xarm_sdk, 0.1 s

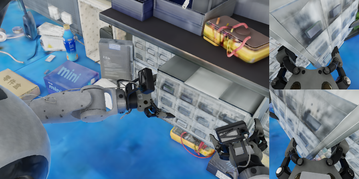R 532 -302 288, 71 71 -3, 66 -64 41, 121. L 518 -102 288, 79 -62 -2, -57 -71 -41, 121. Camera 1 -416 851, 55 50 -67, 67 -74 0
right.set_servo_cartesian([531.7, -301.6, 287.8, 94.2, -66.0, 131.3])
right.set_gripper_position(850)
left.set_servo_cartesian([517.6, -102.0, 288.1, -92.8, -65.9, -125.6])
left.set_gripper_position(850)

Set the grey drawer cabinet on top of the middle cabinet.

right.set_servo_cartesian([533.8, -286.7, 296.3, 90.7, -65.9, 137.3])
left.set_servo_cartesian([510.4, -120.5, 296.5, -89.6, -66.0, -130.7])
